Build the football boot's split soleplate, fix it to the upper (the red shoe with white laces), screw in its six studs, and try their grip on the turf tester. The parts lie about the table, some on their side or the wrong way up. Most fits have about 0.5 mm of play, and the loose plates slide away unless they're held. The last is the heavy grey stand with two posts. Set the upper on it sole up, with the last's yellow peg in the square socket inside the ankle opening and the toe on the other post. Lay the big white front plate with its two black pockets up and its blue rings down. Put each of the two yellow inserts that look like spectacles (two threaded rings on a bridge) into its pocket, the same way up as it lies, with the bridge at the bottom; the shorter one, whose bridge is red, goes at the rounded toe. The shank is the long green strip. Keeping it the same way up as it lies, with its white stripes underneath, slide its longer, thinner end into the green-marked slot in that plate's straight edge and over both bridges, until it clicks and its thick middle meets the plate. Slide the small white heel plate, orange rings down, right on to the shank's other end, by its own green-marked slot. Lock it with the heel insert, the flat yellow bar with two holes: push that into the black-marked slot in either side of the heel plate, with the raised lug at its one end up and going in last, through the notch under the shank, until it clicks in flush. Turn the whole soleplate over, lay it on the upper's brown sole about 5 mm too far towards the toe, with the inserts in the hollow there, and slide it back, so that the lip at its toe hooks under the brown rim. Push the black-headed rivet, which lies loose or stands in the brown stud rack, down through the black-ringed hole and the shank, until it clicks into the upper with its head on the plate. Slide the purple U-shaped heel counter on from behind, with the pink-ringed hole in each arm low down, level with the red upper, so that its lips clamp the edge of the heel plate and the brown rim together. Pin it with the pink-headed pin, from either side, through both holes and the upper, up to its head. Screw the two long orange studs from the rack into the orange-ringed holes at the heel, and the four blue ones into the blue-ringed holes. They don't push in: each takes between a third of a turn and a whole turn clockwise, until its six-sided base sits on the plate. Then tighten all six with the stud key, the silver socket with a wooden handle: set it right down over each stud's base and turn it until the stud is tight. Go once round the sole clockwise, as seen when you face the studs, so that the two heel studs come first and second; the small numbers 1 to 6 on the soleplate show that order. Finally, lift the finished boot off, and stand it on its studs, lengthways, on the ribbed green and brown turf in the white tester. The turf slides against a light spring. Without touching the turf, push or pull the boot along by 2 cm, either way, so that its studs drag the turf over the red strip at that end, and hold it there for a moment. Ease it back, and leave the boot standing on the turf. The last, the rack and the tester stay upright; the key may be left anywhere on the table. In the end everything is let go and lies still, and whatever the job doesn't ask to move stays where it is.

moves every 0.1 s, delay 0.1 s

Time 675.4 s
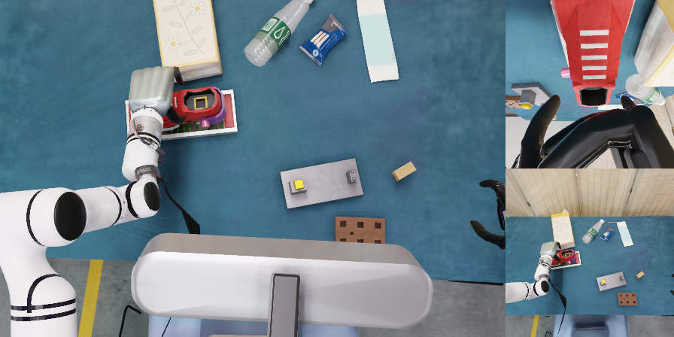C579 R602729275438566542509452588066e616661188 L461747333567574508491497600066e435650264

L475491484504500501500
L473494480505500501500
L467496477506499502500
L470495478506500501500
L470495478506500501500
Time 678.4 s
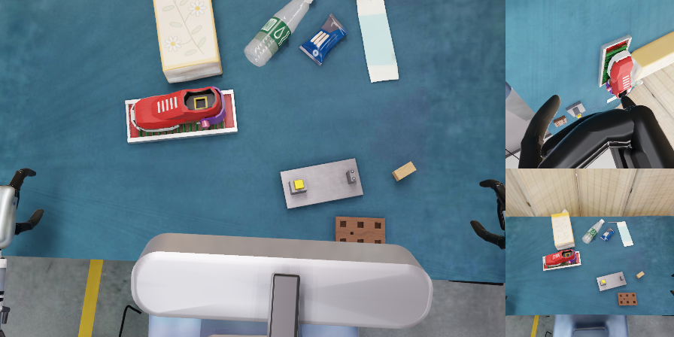C579 R602729275438566542509452588067e616661188 L396736284563567539495454588066e384669231

L498499498e495498491
L498498500
hold
hold
hold
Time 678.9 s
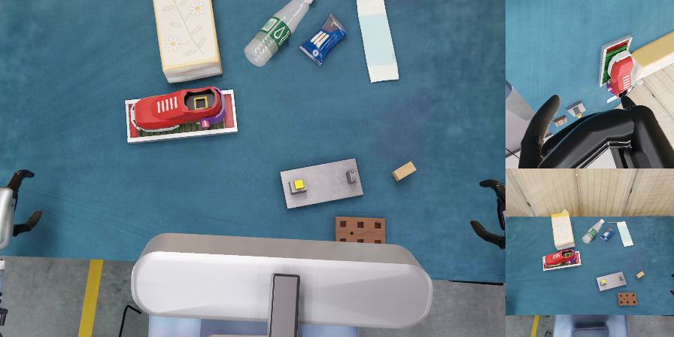C579 R602729275438566542509452588067e616661188 L395736283564567539495454588066e383668229

hold
hold
hold
hold
hold
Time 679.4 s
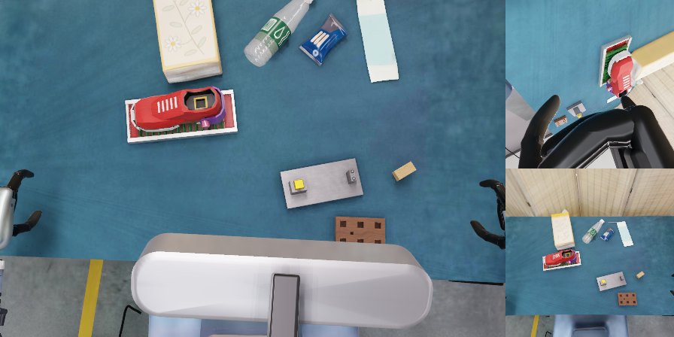C579 R602729275438566542509452588067e616661188 L395736283564567539495454588066e383668229

hold
hold
hold
hold
hold
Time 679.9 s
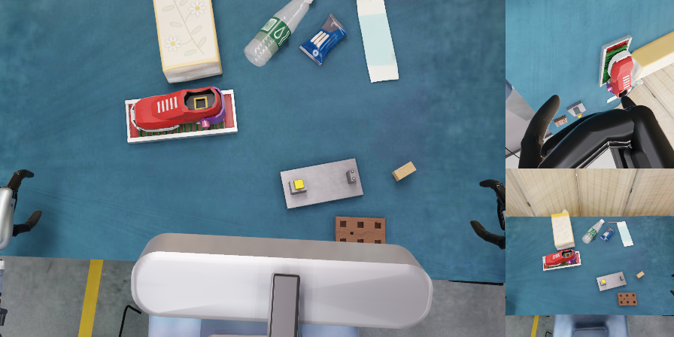C579 R602729275438566542509452588067e616661188 L395736283564567539495454588066e383668229

done
